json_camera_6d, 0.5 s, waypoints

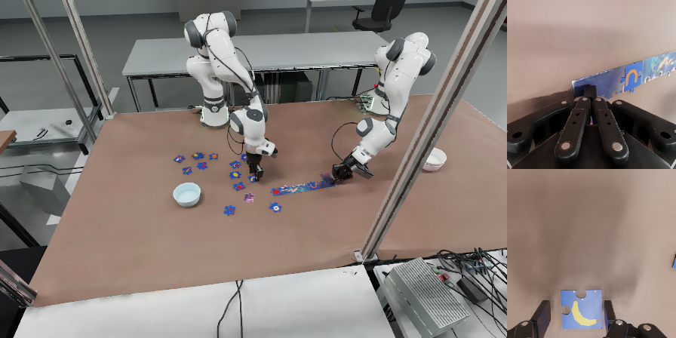R 4 33 1389, 1 73 69, 43 62 -66, 57. L 376 59 1363, -56 66 50, -82 -34 -47, 0. Camera 987, 0 -73 -68
{"right": {"position": [0.004, 0.033, 1.389], "rotation": [0.903, -0.299, 0.308, 0.429, 0.620, -0.657], "gripper": 0.057}, "left": {"position": [0.376, 0.059, 1.363], "rotation": [0.141, 0.672, -0.727, -0.815, -0.337, -0.470], "gripper": 0.000}}

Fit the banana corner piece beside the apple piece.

{"right": {"position": [0.002, 0.040, 1.390], "rotation": [0.904, -0.292, 0.313, 0.428, 0.614, -0.663], "gripper": 0.057}, "left": {"position": [0.375, 0.063, 1.367], "rotation": [0.141, 0.675, -0.725, -0.815, -0.337, -0.472], "gripper": 0.000}}
